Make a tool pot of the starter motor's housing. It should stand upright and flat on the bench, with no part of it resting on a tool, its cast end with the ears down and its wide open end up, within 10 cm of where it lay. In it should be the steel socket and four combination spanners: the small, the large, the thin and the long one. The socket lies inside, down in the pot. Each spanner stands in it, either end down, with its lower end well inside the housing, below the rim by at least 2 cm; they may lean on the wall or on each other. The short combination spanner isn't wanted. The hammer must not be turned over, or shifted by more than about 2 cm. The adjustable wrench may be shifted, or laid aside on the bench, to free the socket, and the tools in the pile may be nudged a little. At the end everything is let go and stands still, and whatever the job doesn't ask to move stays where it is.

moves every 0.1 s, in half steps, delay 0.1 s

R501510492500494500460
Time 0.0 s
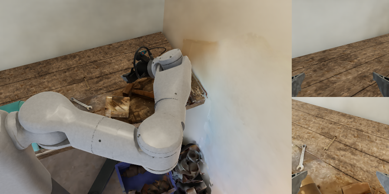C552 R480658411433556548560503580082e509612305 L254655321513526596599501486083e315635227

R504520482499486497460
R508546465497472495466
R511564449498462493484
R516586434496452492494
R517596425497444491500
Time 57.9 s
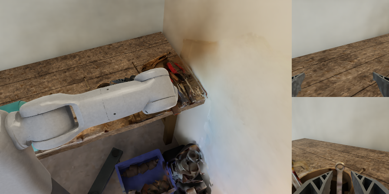C552 R459677412407505537537510592021e507612344 L254655321513526596599501486083e315635227

hold
R505500497
R513500494
R523496495499504497500
R527490496500506494500
R511468506497516484500
R492448518492524478500
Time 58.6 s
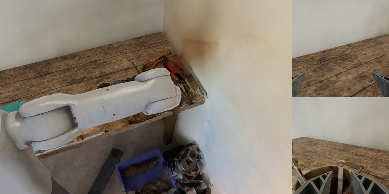C552 R462676411409512541542510590021e507607339 L254655321513526596599501486083e315635227

R465436535491534472500
R442444546485540463500e490416412
R420470551479538463500e489444444
R410490560480538466500
R398522558477536469500
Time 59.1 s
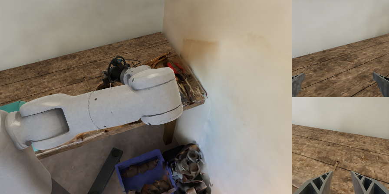C552 R449669426439546565575505566021e507595329 L254655321513526596599501486083e315635227

R392540557473534474500
R393560542475534481500
R396570533479534487500
R411590508485532495500
R423598495494532500500
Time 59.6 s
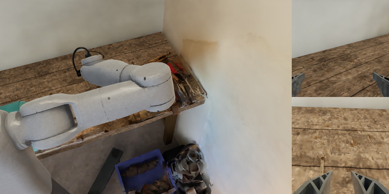C552 R429684437476567570594498534021e505612348 L254655321513526596599501486083e315635227

R449606483494528500500
R460598480496520501500
R479572487498510499500
R487554487
R499532496
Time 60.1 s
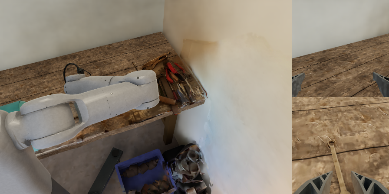C552 R422704435488569572598498518021e497629361 L254655321513526596599501486083e315635227

R501522496
R502510501
R502506501
hold
hold
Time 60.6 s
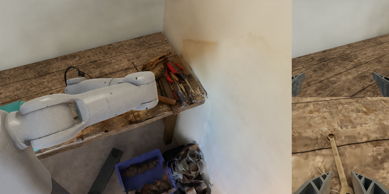C552 R422707434488569571598498518021e497631361 L254655321513526596599501486083e315635227

hold
R502504501
R502508501498502499500
R502508501
R500508500
R501508498
R501508498
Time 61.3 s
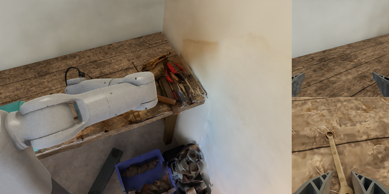C552 R422709434489570571598498517021e496632362 L254655321513526596599501486083e315635227

R502506501
R502506501
R500508500
R501510498
R500500500
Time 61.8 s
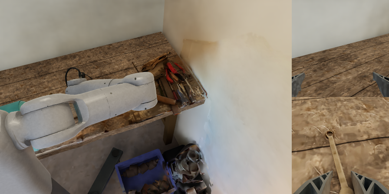C552 R422709435488569571598499517021e496632362 L254655321513526596599501486083e315635227

R500500500500500500500
R500498500
hold
hold
R500500500500500500478
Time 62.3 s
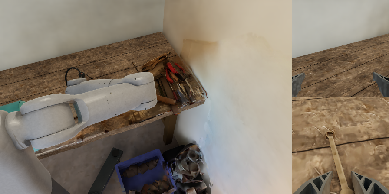C552 R422709435489569571598499517021e496632362 L254655321513526596599501486083e315635227

R500500500500500500478
R500500500500500500491
R500500500500500500493
R500500500500500500493
R500500500500500500493
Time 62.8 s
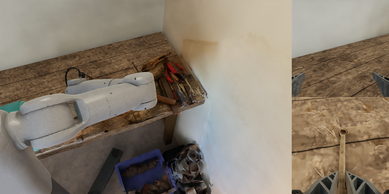C552 R422709435489569571598499517007e496632362 L254655321513526596599501486083e315635227

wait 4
R500492500
R500486500
R501468503498498499493
R503452503494494500493
R510432501484484499493
R520420496474478495493
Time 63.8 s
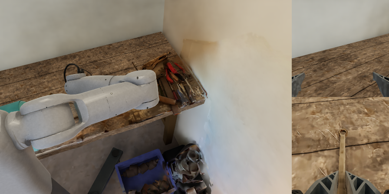C552 R422704433485574566597499522007e498628361 L254655321513526596599501486083e315635227

R535406495465468490493
R542404487458460488493
R556400489458458482493
R554412476485470493493
R530442491503486505493
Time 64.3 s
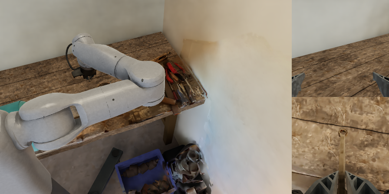C552 R431681425476593528583504556007e503614354 L254655321513526596599501486083e315635227

R537478489492496499493
R511496504471488480493e441360569
R533472484453466463493e384262581
R536438462439438450493e328222596
R520416448431412437493e273224616
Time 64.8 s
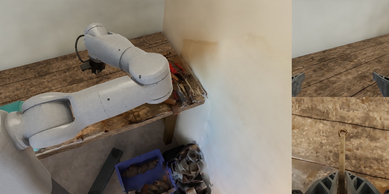C552 R446674424479595521583506556007e499595350 L254655321513526596599501486083e315635227

R505410430421396427493e226254623
R493422422419390416493e193302620
R498430419416388406493e178350611
R498450425423392396493e181402595
R501470439436402394493e206454572
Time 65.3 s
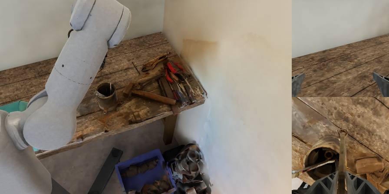C552 R452661415522596484541506591007e466563360 L254655321513526596599501486083e315635227

R499488466461426415493e279492537
R501500485483452444493
R504500493494472468493
R499500496498482480493
R501500498499490489493e467502493
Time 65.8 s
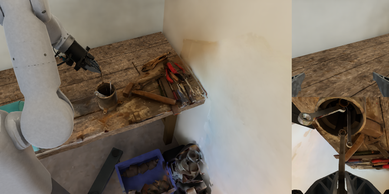C552 R452659410569571487506512599007e429559367 L254655321513526596599501486083e315635227

Re479502495
hold
hold
hold
R499514502
R499528504
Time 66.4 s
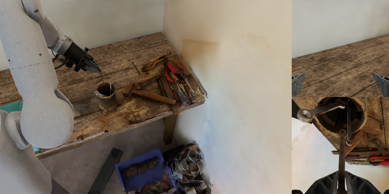C552 R452660410572569489503512599007e425561368 L254655321513526596599501486083e315635227

R498552506499502504493
R497570509
R497570509e479544537
R494562511e471542530
R498548512
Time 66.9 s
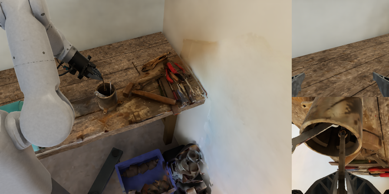C552 R451675413570570489503513599007e424568375 L254655321513526596599501486083e315635227

R500542506
R499530504
R497520501
R497510501e484506499
R497504503e482502496
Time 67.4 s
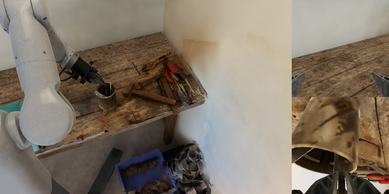C552 R451682413570570488504514599007e421573379 L254655321513526596599501486083e315635227

R501498504
R499498504
R499498504
R499500504
R499500504
R499500504
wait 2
R499500504500498500515
R499500504500498500515
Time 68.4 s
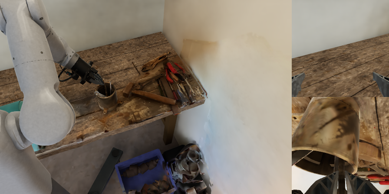C552 R451682413570570488504513599008e420573378 L254655321513526596599501486083e315635227

R496494501500500500511
R491490497
R488478504499504502500e482490485
R486468510501508504500e484488484
R511452525506522508500
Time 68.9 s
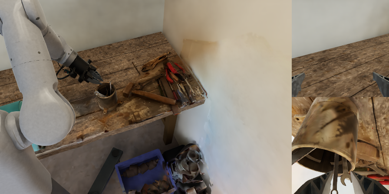C552 R449678415569571486506513599021e421572377 L254655321513526596599501486083e315635227

R530444531507536517500
R567452539512550527500
R589464543516558533500
R609490535520558541500
R615512528525552544500
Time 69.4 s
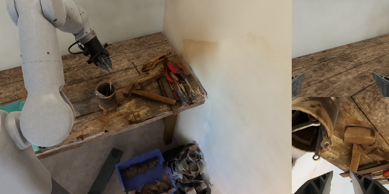C552 R465668425540587473543508590021e440569376 L254655321513526596599501486083e315635227

R621534517530548548500
R620546513536546550500
R620552509538544549500
R617552510542544546500
R614552511545544543500
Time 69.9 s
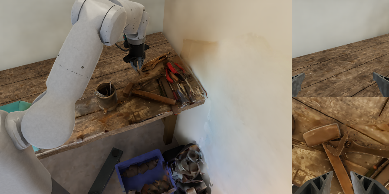C552 R497678430495600499572504570021e477576368 L254655321513526596599501486083e315635227

R616552514548542539500
R616552514549542536500
R614552513549542531500
R616552514549546525500
R618552514546548520500
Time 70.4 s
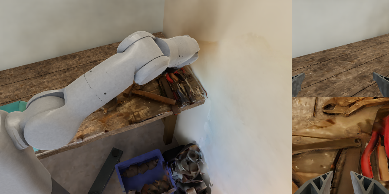C552 R525688435478587545591502542021e499592354 L254655321513526596599501486083e315635227

R613552511540548512500
R607554509536550506500
R580556506527540503500
R559558505518530502500
R530550506512516502500
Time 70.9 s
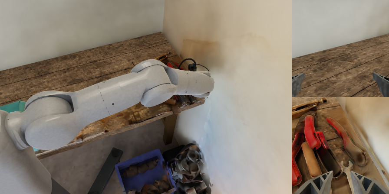C552 R555700439501563577600499500021e505613351 L254655321513526596599501486083e315635227

R509546505506506502500
R498532506
R494520506
R494510504
R495504503
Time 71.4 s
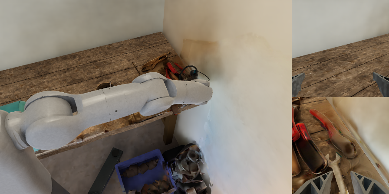C552 R557707440503561579600499497021e504623350 L254655321513526596599501486083e315635227

R494504500
R494502500
R494502500
R496502501
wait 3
R498504499
R499508497
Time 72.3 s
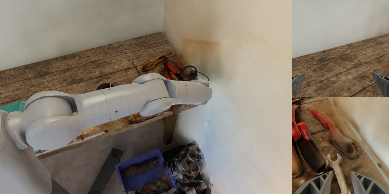C552 R556707440502561579600500497021e504624350 L254655321513526596599501486083e315635227

R501508498
R500508500
R500508500
R499506502
R499506502
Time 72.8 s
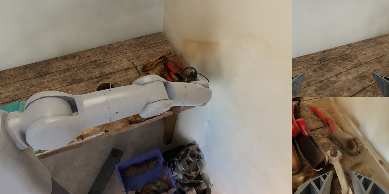C552 R556709440502561579600500497021e504626350 L254655321513526596599501486083e315635227

R499506502
R500506500
R500506500
R498506499
R500500500
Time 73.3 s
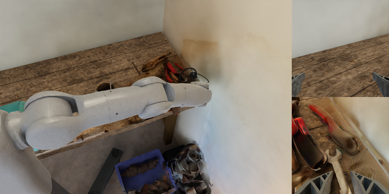C552 R556710441503561579600500497021e504627350 L254655321513526596599501486083e315635227

hold
hold
hold
R504500499500500500494
R510500501500500500494
R515500501
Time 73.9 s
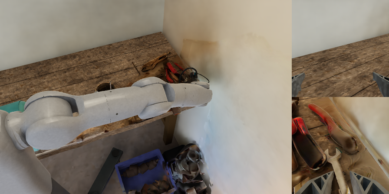C552 R557710440502562579600500497016e503628350 L254655321513526596599501486083e315635227

R517500499
R516500484503498499500
R511500472503496497500
R513502460499494497500
R512502458499494497500
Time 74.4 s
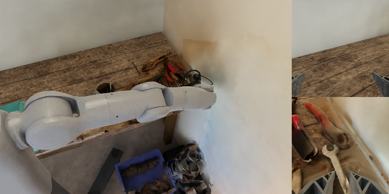C552 R560709436500561580600500501015e503632349 L254655321513526596599501486083e315635227

R516502459501494496500
R511504455499492497500
R512502464
R510504472499498497500
R505502485
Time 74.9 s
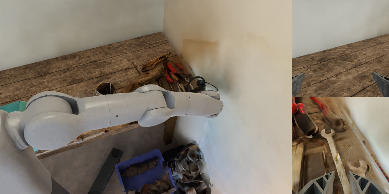C552 R562710427497560580600498505015e504633347 L254655321513526596599501486083e315635227

R504500495
hold
hold
hold
R501500498500500500492
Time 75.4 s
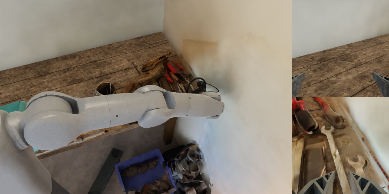C552 R563710426497560580600497506015e504633346 L254655321513526596599501486083e315635227

R500500500500500500492
R501502496
R502502494
R504502487
R506502481
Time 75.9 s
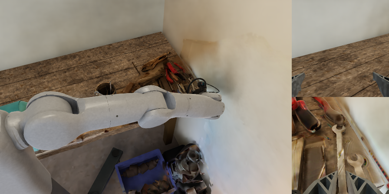C552 R563709426497560580600497506009e504633346 L254655321513526596599501486083e315635227

R504502482
R503502486
R501502492
R499502496
hold
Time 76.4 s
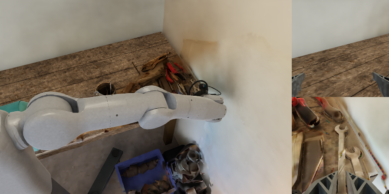C552 R564709423497560580600497505008e504632345 L254655321513526596599501486083e315635227

hold
hold
R498502499500500500491
R498502499500500500491
R498502499500500500492
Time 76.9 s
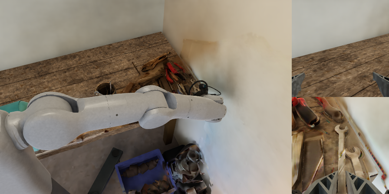C552 R564709423497560580600497505008e505632345 L254655321513526596599501486083e315635227

hold
hold
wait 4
R499486497
R497472497
R497444497
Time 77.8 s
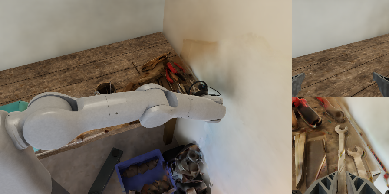C552 R563708422497559580600498505008e505626347 L254655321513526596599501486083e315635227

R497422497
R496434494495496496492
R497454495495496496492
R500474500
R503488503
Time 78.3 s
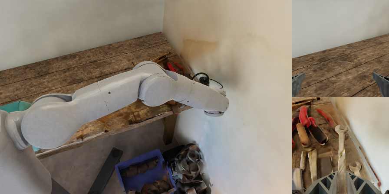C552 R562696421497560580600498506008e504612352 L254655321513526596599501486083e315635227

R503494505
R503494503
R503494503
R503494503
R501494503
R501496503
hold
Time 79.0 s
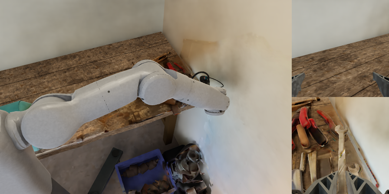C552 R562695421497560580600498506008e504611353 L254655321513526596599501486083e315635227

hold
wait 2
R487498506499498502492
R476494515497496503492
R449482531494490506492
R428474545490484509492
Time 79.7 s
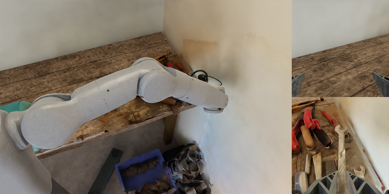C552 R557694423492562578600501509008e502607355 L254655321513526596599501486083e315635227

R403464556488478511492
R389458560487474513492
R380454557486472510492
R378456550483472507492
R375456540482470504492e465440518
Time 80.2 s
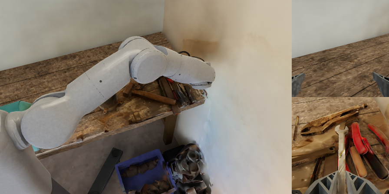C552 R528685436469571564594514530008e495594362 L254655321513526596599501486083e315635227

R373456533482468502492e463442515
R370448528484468503492
R370450515480466497492
R371454501477464492492
R370454492476462490492
